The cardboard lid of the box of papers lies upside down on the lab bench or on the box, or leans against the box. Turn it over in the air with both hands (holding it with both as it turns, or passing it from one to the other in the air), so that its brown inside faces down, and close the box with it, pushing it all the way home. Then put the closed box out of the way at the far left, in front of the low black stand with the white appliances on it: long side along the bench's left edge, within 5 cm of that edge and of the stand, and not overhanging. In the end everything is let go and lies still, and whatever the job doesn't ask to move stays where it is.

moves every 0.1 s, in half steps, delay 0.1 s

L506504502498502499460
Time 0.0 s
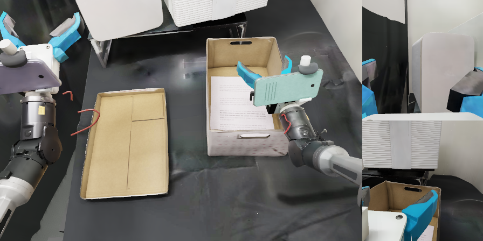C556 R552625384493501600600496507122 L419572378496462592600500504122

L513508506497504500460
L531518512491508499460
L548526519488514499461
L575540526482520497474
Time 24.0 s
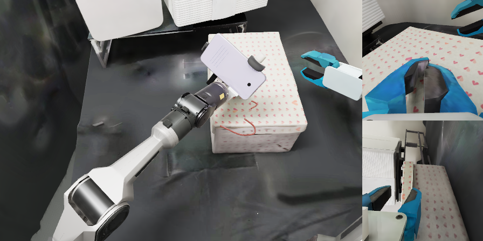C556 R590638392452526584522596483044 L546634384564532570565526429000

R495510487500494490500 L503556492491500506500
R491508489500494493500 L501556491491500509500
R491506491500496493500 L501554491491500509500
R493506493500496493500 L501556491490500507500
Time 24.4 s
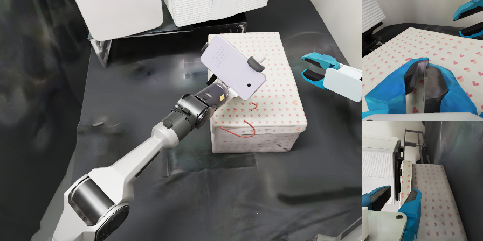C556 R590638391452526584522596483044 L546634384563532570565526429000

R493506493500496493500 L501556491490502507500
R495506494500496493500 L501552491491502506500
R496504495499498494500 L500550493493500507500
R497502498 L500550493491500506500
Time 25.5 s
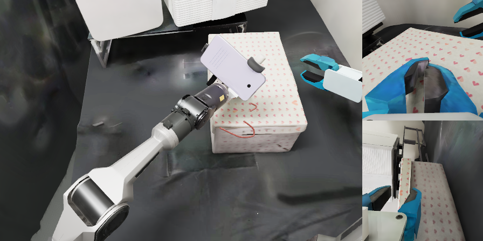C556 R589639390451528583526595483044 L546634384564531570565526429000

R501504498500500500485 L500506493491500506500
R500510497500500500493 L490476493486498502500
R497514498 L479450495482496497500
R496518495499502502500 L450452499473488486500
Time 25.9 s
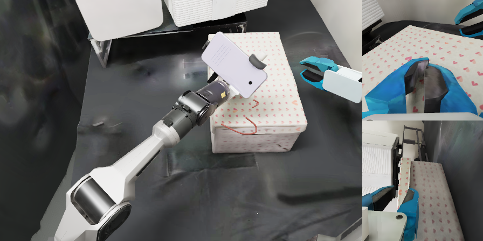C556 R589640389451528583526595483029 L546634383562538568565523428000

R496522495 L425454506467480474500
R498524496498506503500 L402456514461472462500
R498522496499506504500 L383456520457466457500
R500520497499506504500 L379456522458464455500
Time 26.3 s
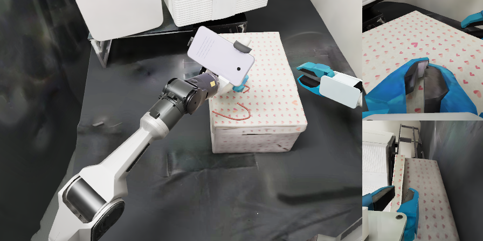C556 R587645388452530583525595481029 L534634382559547565575496434000

R500518497500506503500 L380454520458464455500
R500518497 L384456518461464455500
R498520496500506503500 L384460518461464455500
R498520496 L398474516464466457500
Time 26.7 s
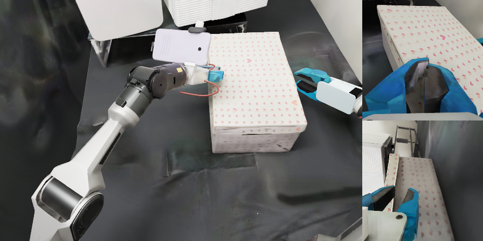C556 R587649386453530583524595479029 L517634384557552563582464456000

R498520496499504502500 L412488516466466458500
R497520498 L444510517475468460500
R497522498499504502500 L471524516479470461500
R497520498 L494520523488470462500
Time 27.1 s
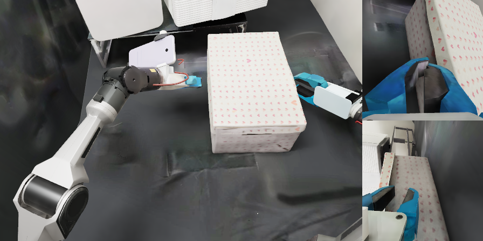C556 R586652385455531584524595478029 L504651381554562556581444484000

R497518498498504503500 L497514535492466463500
R494514501 L500490544502468467500
R489512502 L501476550507472473500
R472506505 L520446551514478480500
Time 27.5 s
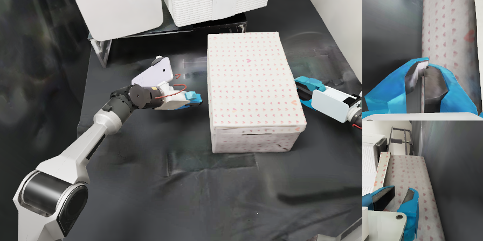C556 R585655384456532584523594477029 L506666379555564554575434502000

R457502506 L539424549518484486500
R447496506 L556412545521488488500
R443494508 L561406546523490489500
R449492506 L550404548524490487500
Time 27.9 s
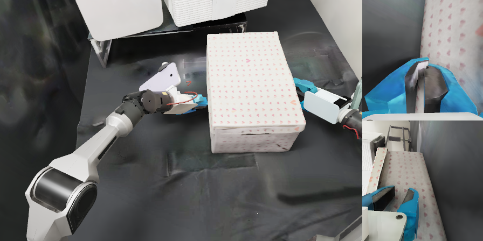C556 R580656385458532585522594475029 L512669379553565555575434506000

R442492503 L545402547524490487500
R437494499503492502500 L538400539523494485500
R432494496504488501500 L530398534522494483500
R414494493504484501500 L514400529523494482500
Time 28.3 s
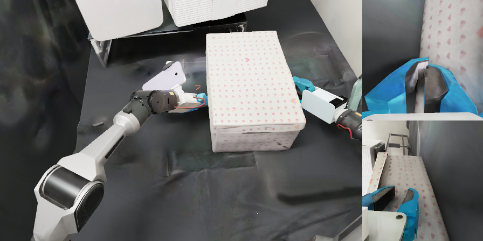C556 R580656386464533587521594473029 L512669381550566556576436507000

R401492491504482501500 L499400529523494482500
R378492489503480502500 L476400527523492482500
R360492486504476501500 L459400527522490483500
R341492485504476501500 L436398528522488483500
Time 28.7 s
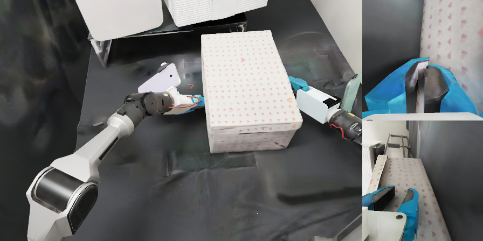C556 R575656386465533588520594472029 L507670380550565556576435508000

R330492484503474500500 L425396530522488483500
R317494481503474500500 L412396534523486485500
R313494480504474498500 L404396535525486486500
R309494479504474498500 L401396533525486486500
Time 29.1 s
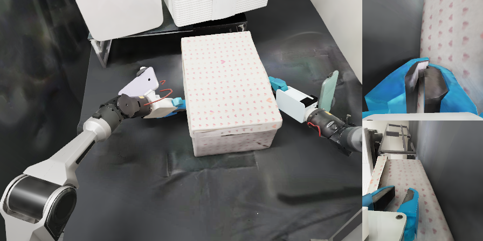C556 R556656387463534586520594472029 L489670378549565558575434511000

R310494478504474498500 L401398533525486486500
R310492478504476498500 L400400530522486486500
R313492477506476499500 L403404527521488488500
R313492477505476496500 L405408523520488489500
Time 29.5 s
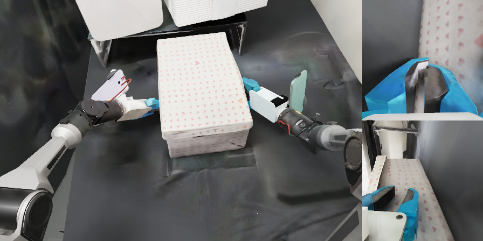C556 R535656387460535585521593471029 L467668380546562564572432514000

R314492478505476496500 L406414519517490490500
R317492481505476496500 L407416517516492492500
R318488484506476495500 L409420514516494492500
R317488485508478496500 L411422515516494492500
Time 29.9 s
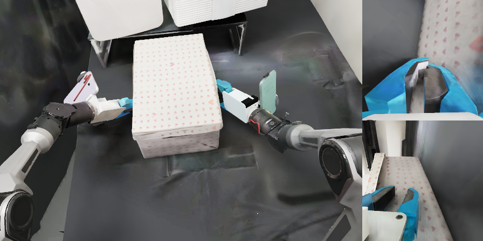C556 R514656387457537582522593470029 L446667380542561567570431519000

R317490485508478496500 L410422517516494492500
R320490485508478496500 L412422521515494493500
R321488486506478495500 L412424524515496493500
R330488484506480495500 L419428524515496493500
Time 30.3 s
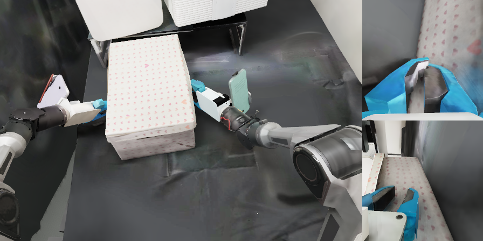C556 R493657389455538581524592470029 L426666380539560570568430522000

R336488482506480495500 L426432521515498496500
R349488481508480496500 L441434522514498498500
R359490481508482496500 L449436520512500496500
R370488479508482496500 L462436519512500496500
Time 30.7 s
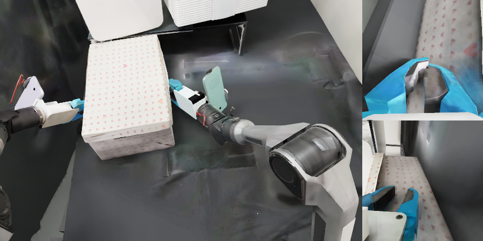C556 R477657391453538579525592471029 L410665381537559572566429524000

R377488476506482495500 L467440518511502498500
R389490473505484496500 L479440519511502498500
R398490471507484497500 L487440518511502498500
R409490470507484497500 L498440516511502498500
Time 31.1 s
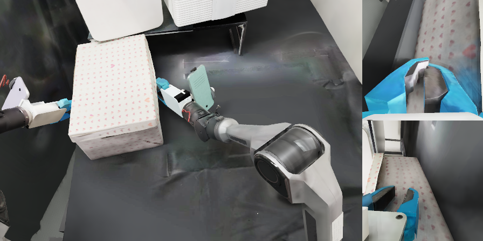C556 R468657392452538579526592471029 L401665382536559573565429525000

R417490468507484497500 L508442516511504498500
R427490468506484495500 L516442516511504498500
R433490467505484496500 L523442516511504498500
R435490466507484497500 L524442517511504498500
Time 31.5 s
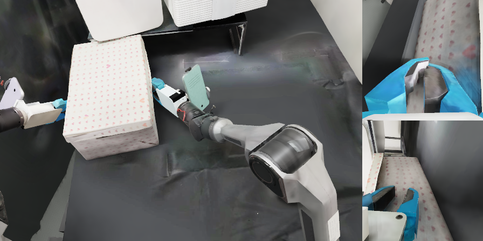C556 R466657392452539579526592471029 L399665382536559573565428526000

R435490466507486497500 L526442516511504498500
R437490465507486497500 L526442516510504500500
R437490465507484497500 L526442516510504500500
R435490466507484497500 L524446515511504498500
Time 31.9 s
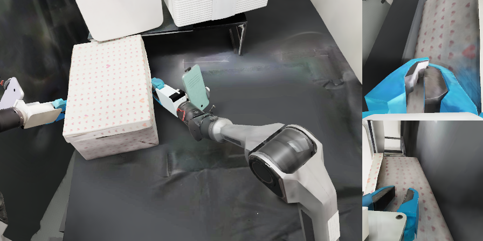C556 R466657392452539579526592471029 L398664382535559573566429525000

R435490466507484497500 L524452512510502497500
R440490467508486496500 L525460510507502497500
R443490467508486496500 L526462509508504496500
R443490467508486496500 L526462509506504495500
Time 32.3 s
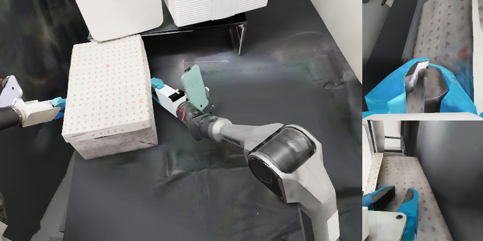C556 R465657392452538579526592471029 L398663382535558574566429524000

R443490467507486497500 L526462509505504496500
R443490467505486496500 L527464510506502495500
R444490468505486496500 L527468507506502495500
R444490468505486496500 L528472505503502495500
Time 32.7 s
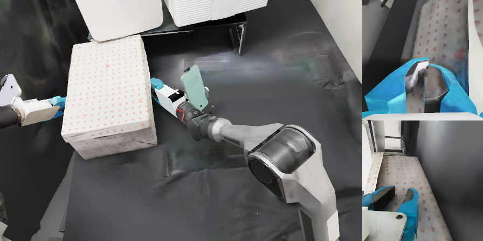C556 R465657392452538579526592471029 L397662383535558574567429524000

R444490468505486496500 L530472506503504495500
R444490465505486496500 L529472508505504493500
R445492461505486496500 L529472511505502493500
R444492455505486496500 L530472514503504495500
R444492451505486496500 L529472518503504495500
R445492446505486496500 L529474518505504493500
R446492445505486496500 L533478516505504493500
R448490446506486495500 L536480515502504494500
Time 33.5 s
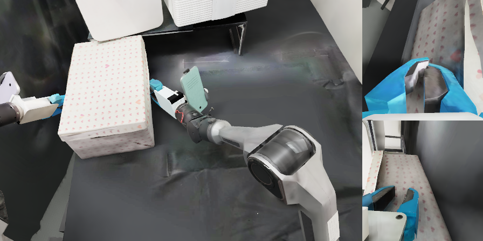C556 R465657390452538579526592471029 L396661384534557575567430523000

R447490450506486495500 L536480515502504494500
R446490455506484495500 L535482513502504494500
R447490457505484496500 L537484509502504494500
R447490460505486496500 L539484508502504494500
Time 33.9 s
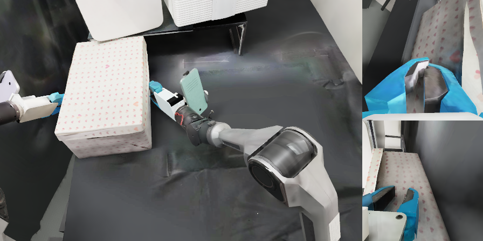C556 R464657389452538579526592471029 L396660385534557575567430524000

R447490460505486496500 L539484508502504494500
R447490460506484495500 L539484508502504494500
R447490460506484495500 L539484508502504494500
R447490460505486496500 L539484508502504494500
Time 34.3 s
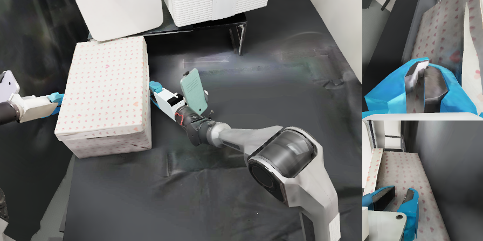C556 R464657389452538579526592471029 L396660385534557575567430524000

R447490460506486495500 L539484508502504494500
R447490460506484495500 L539484508502504494500
R460490469506484495500 L528486505502506494500
R473492479505484496500 L518486503502506494500
R495494494505486496500 L503488500502504494500
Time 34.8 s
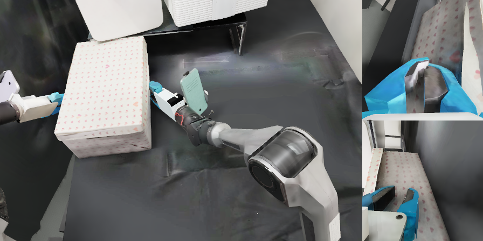C556 R464657389451538578526592472029 L396660386534557575567429523000

R514494508505488496500 L488490496502504494500
R534486507503492495500 L476480488503502495500
R555476505 L462470481507498497500
R575454484500502497500 L453444469510492503500
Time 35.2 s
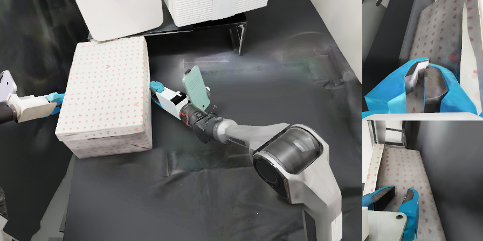C556 R466656388446538575532592476029 L397659384540555573564426521000

R588436469500506497500 L439422462517486507500
R596424458501508498500 L430408457519482511500
R598422455503510500500 L420406458520478514500
R598424452504510501540 L412412457521476515540
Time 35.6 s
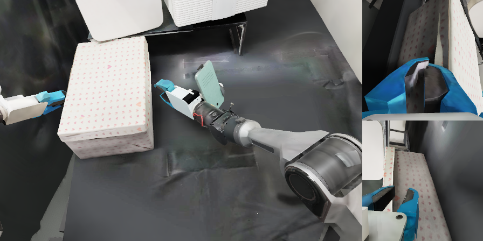C556 R478645379447539576535591477029 L397645377540549578563424516000

R596428451504512501540 L412416455520476517540
R581444465504510501525 L417436465517476514540
R565458477503510500506 L422452474512478514529
R546478494502508501500 L430476487509480511516
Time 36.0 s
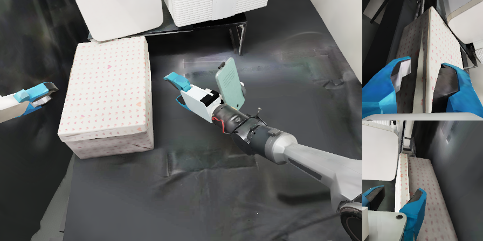C556 R488634370450537578535592480069 L393632371534543584565425512054

R532492503499508502500 L436494494505482511506
R525498510498506503500 L438502498503484510500
R524500512499506502500 L437502499501484508500
R524498512498506503500 L436502501503484510500
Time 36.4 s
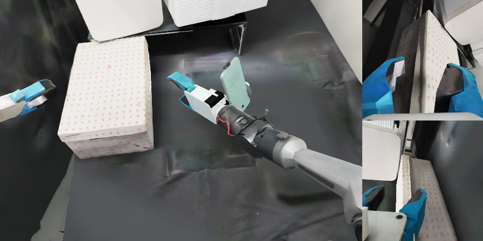C556 R490633369450537578536591480069 L393631370534542584565425511059

R522496513499508504500 L434502500503484510500
R517496510499506504500 L443502501501486508500
R511498505 L459500503501488506500
R505496503 L476500503501494506500
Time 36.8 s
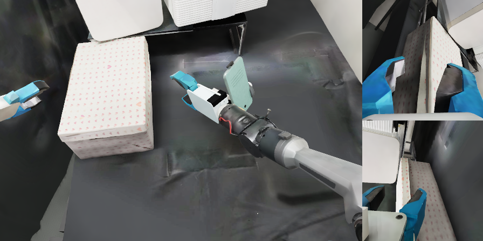C556 R492633370452537579534591478069 L387631370528542586566426514059

R500494503 L490500500
R499494502 L496500499
R499494502
hold
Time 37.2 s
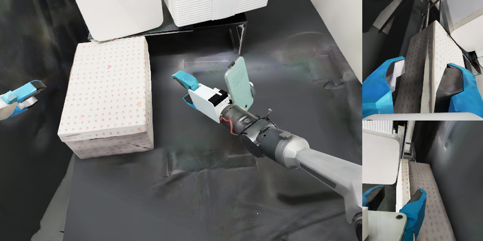C556 R492633371452537579534591478069 L385631370527543586567427515059

hold
hold
hold
hold
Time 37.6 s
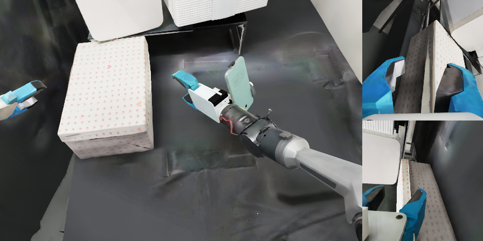C556 R492633371452537580534592478069 L385631370527543586567427515059

hold
hold
hold
hold
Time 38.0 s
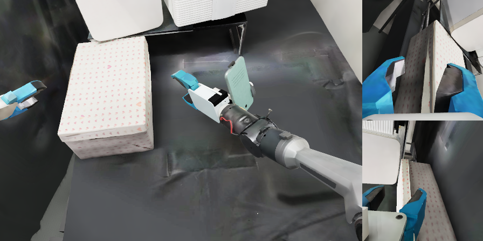C556 R492633371452537580534592478069 L385631370527543586567428515059

hold
hold
hold
hold
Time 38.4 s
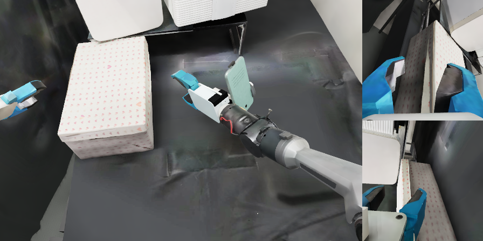C556 R492633371452537580534592478069 L385631370527543586567428515059

done
